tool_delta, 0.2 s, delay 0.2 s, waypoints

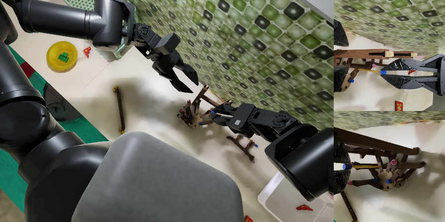R 165 613 90, -42 86 28, -56 0 -83, 9. L 95 615 183, 71 50 -49, -56 -1 -83, 30. Camera 851, 0 99 15, 100 0 0

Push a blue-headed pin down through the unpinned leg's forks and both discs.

R500501500500500500491 L501497509501500500501
